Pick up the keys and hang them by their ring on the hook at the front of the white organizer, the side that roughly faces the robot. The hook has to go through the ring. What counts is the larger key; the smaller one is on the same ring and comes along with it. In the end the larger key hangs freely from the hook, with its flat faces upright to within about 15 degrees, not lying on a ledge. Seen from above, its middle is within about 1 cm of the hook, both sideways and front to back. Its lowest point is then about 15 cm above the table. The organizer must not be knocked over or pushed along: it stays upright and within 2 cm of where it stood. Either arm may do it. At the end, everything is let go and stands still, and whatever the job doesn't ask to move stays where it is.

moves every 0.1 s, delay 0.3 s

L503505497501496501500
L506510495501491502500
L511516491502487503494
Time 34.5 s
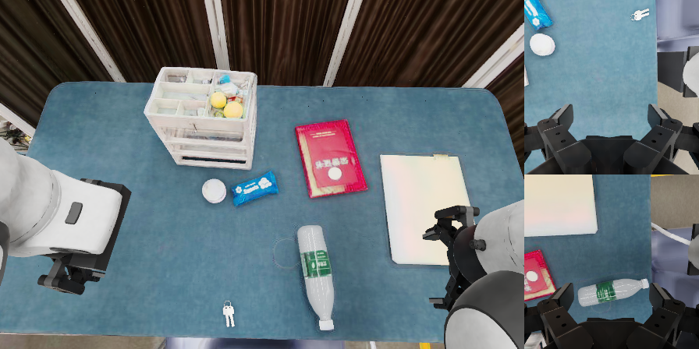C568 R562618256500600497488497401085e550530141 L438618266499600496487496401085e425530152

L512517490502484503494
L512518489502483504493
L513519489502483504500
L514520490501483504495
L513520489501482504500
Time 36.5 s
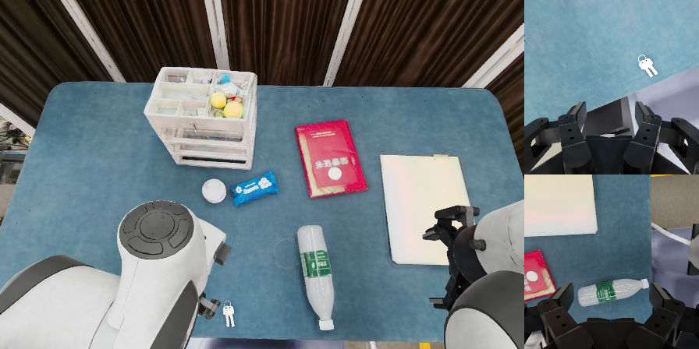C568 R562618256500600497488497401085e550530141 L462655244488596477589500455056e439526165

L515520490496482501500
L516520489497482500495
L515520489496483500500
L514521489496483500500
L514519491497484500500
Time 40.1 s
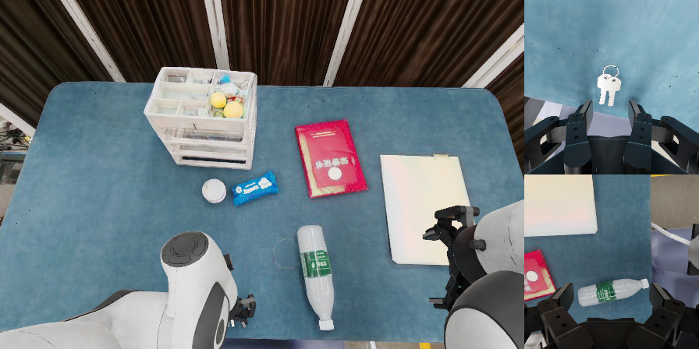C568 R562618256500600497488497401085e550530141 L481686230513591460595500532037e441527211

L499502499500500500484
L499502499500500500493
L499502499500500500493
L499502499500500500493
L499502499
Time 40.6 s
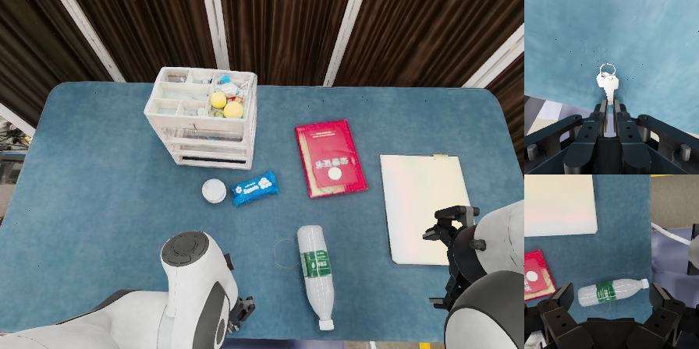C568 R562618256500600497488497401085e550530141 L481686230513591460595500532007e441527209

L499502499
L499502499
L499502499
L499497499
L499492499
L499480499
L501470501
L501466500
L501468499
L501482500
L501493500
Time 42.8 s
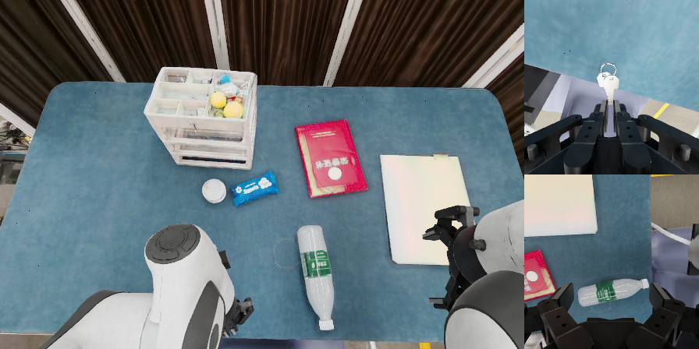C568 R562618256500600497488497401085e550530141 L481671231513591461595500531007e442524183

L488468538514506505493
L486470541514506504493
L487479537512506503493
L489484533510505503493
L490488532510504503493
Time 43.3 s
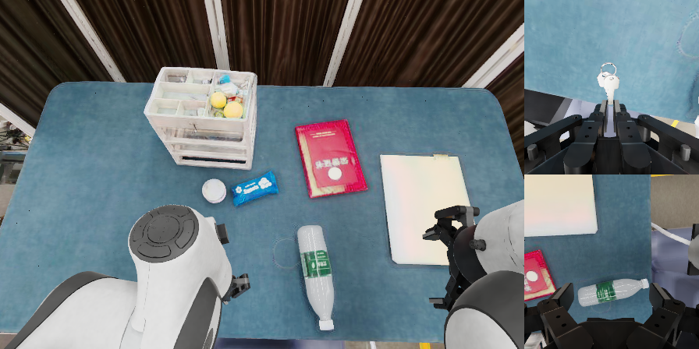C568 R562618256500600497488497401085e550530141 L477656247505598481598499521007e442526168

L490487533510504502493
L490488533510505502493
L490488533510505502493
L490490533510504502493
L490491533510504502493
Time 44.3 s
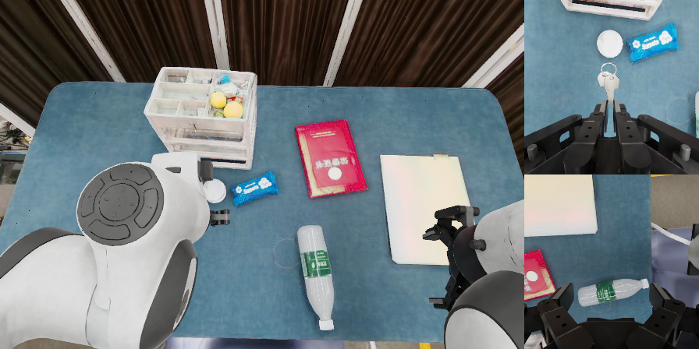C568 R562618256500600497488497401085e550530141 L468642283500598519600499503007e444526170

L495496518505503500493
L495494521507503501493
L493493526508503500493
L493497520505503500493
L497497512503502500493
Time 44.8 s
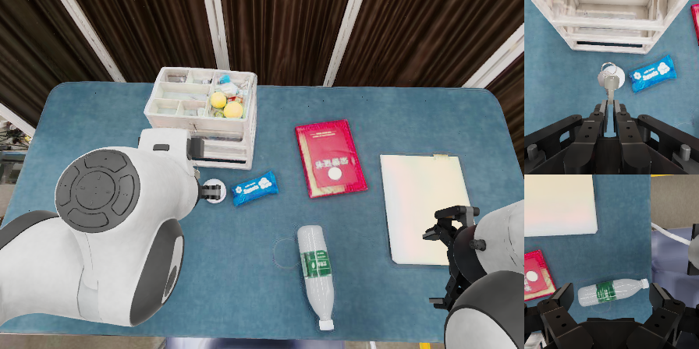C568 R562618256500600497488497401085e550530141 L464638296501594533600499497007e444525177

L498497508502501501493
L498497509503501501493
L497497510503501500493
L498499508502501500493
L498498508502501500493
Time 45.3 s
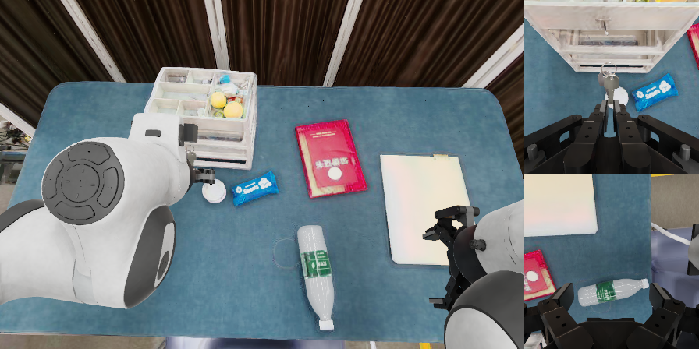C568 R562618256500600497488497401085e550530141 L462636304503592540600500493007e443524182

L498498508503501500493
L497499508
L498499506502501500493
L499498503
hold
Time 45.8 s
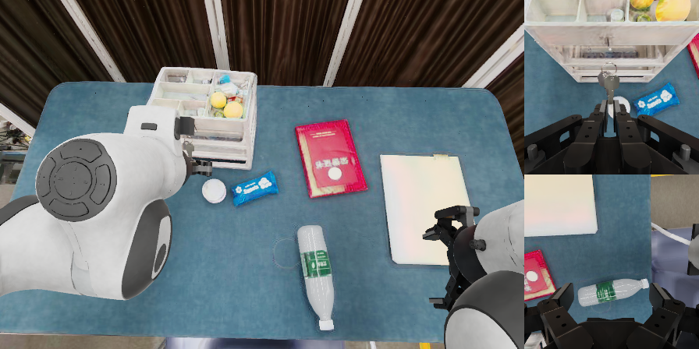C568 R562618256500600497488497401085e550530141 L461635308504590544600499492007e442524184

hold
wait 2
L501506507
L501511512
L502513515
L501510512
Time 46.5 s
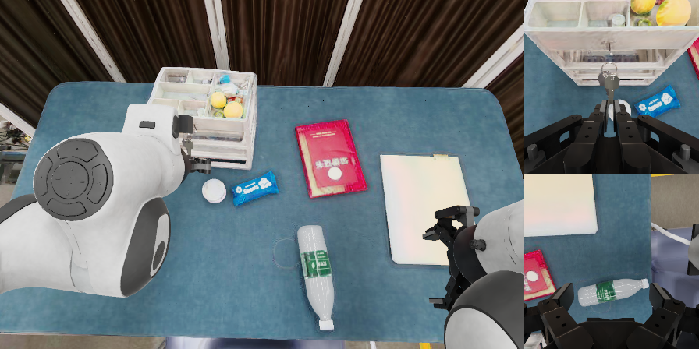C568 R562618256500600497488497401085e550530141 L461635310504589545600500491007e441524186

L502506508
L502506506
L501505507
L500504506
L501504505
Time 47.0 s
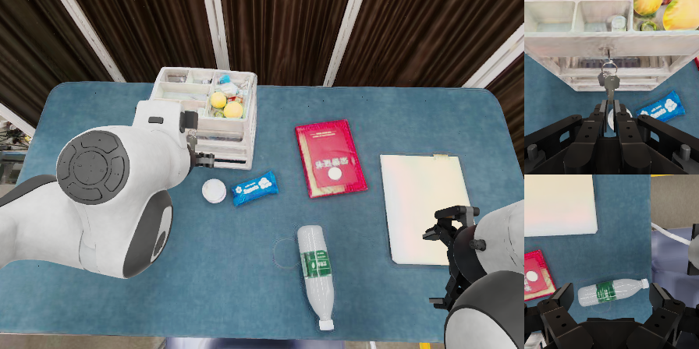C568 R562618256500600497488497401085e550530141 L462640315504589545600500491007e440524195

L501505505
L501504505
L500502504
hold
hold
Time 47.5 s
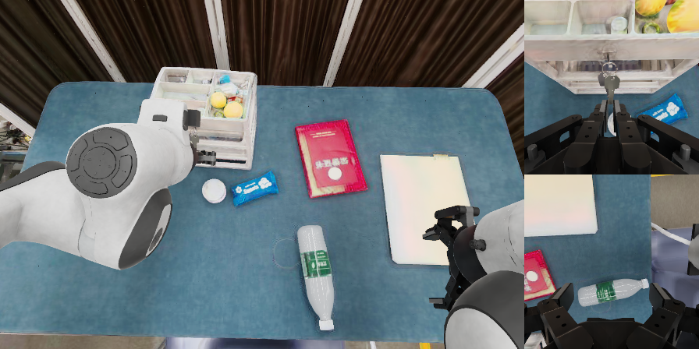C568 R562618256500600497488497401085e550530141 L462643317504589545600500491007e438524200

hold
hold
hold
hold
hold
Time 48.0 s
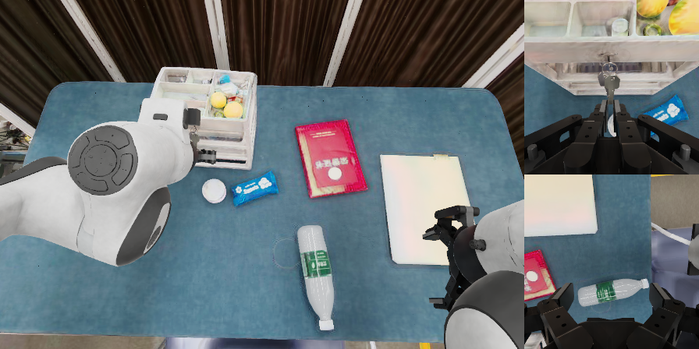C568 R562618256500600497488497401085e550530141 L462643318504589545600500491007e437524201

hold
L500502501
L500505503
L500506503
L500506503
L501506502
L502506501
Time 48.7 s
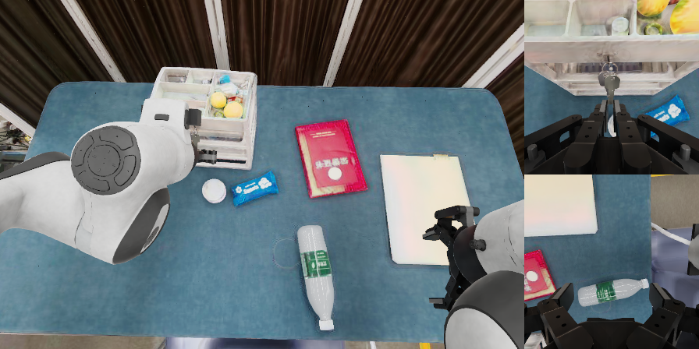C568 R562618256500600497488497401085e550530141 L462644318504589545600500491007e436524203

L500506501
L500505501
L500503501
hold
hold
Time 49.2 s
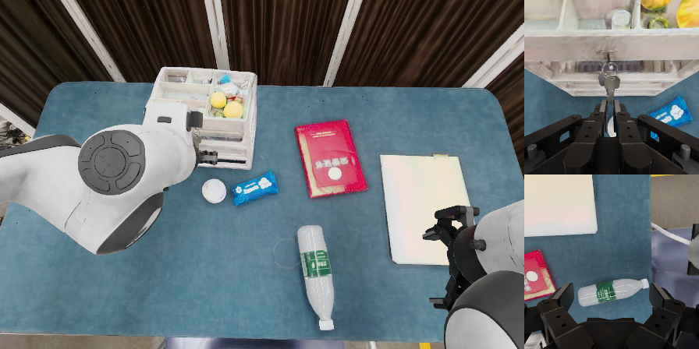C568 R562618256500600497488497401085e550530141 L462647319504589545600500491007e432525207

hold
hold
L500501499499500500527
L500501499499500500527
L500501499499500500525
L501499500500500500517
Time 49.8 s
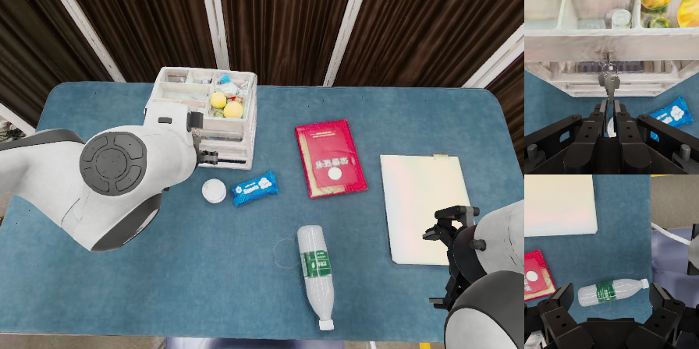C568 R562618256500600497488497401085e550530141 L462647319504589545600500491008e431525208

L501499500501500500509
hold
hold
hold
hold
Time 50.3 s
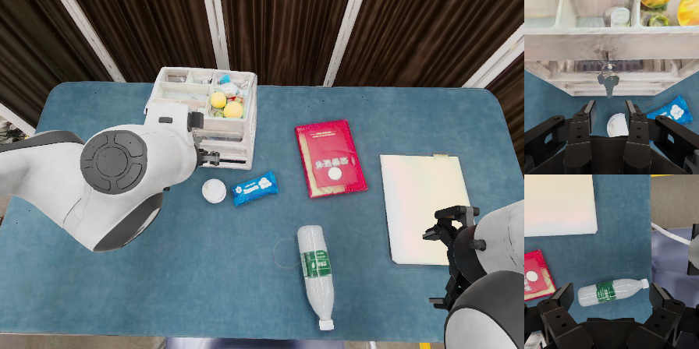C568 R562618256500600497488497401085e550530141 L462648319504589545600500491034e431525208

hold
hold
hold
L499495497
L499490493
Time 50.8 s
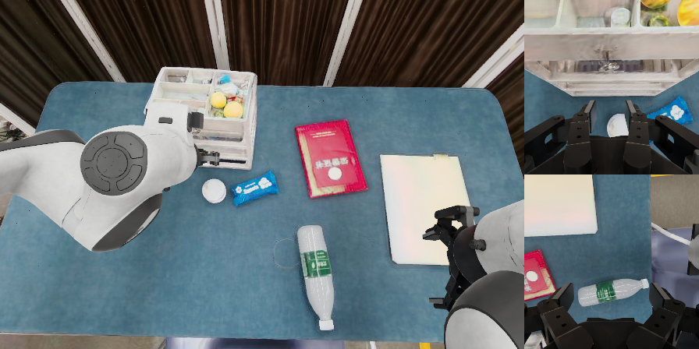C568 R562618256500600497488497401085e550530141 L462648319504589545600500491034e432525207

L500482486
L502478482
L500475482
L498476482
L499488490
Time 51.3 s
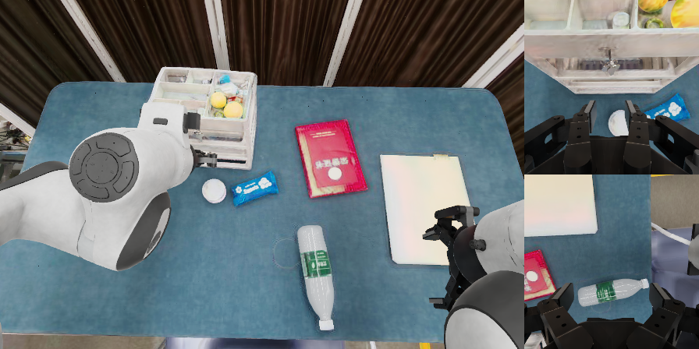C568 R562618256500600497488497401085e550530141 L462642316504589546600500491034e438524199

L500498496
L500503501
L500501502
L501500501
hold
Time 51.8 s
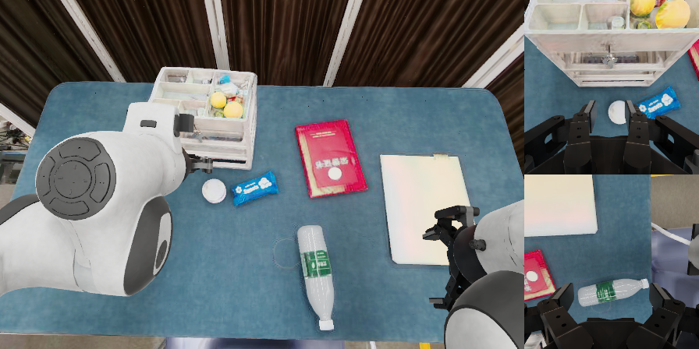C568 R562618256500600497488497401085e550530141 L461635310504589545600500491034e443524185

hold
hold
hold
hold
hold
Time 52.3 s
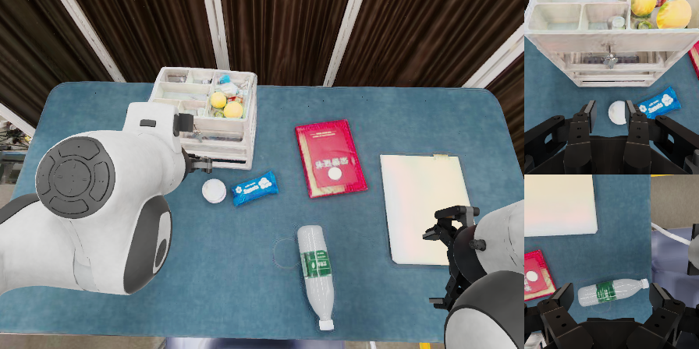C568 R562618256500600497488497401085e550530141 L461635310504589545600500491034e442524186

hold
hold
hold
hold
hold
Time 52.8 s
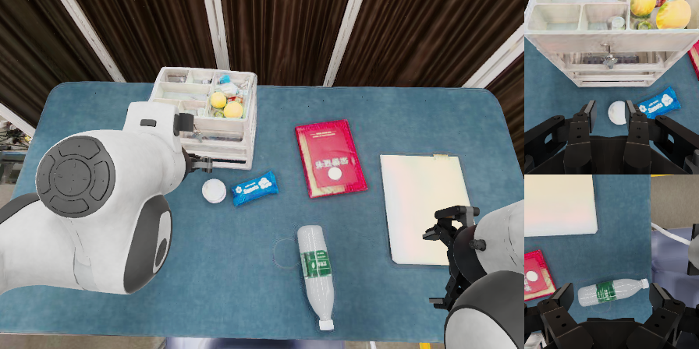C568 R562618256500600497488497401085e550530141 L461635310504589545600500491034e442524186

hold
hold
hold
hold
hold
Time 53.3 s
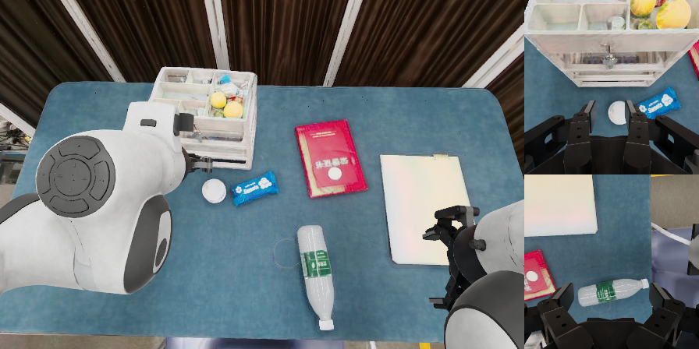C568 R562618256500600497488497401085e550530141 L461635310504589545600500491034e442524186

done
